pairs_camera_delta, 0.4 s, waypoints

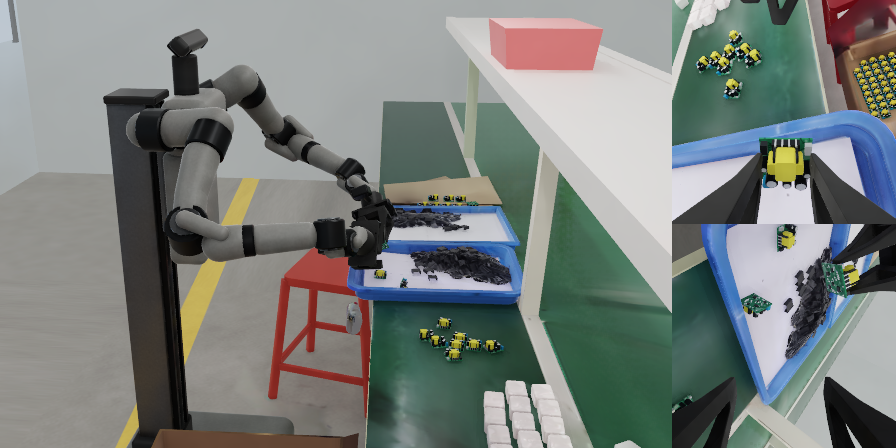R 98 67 1780, 44 30 85, 9 -95 29, 56. L 106 39 1920, 12 77 -62, -91 33 24, 29. Camera 827, 0 -94 -34

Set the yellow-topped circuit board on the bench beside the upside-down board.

R: position x=-21 y=-17 z=+44 rotation rx=+16.6 ry=-2.7 rz=-2.5 grip=+1 | L: position x=-13 y=-20 z=+3 rotation rx=-14.0 ry=-8.0 rz=+6.9 grip=-11
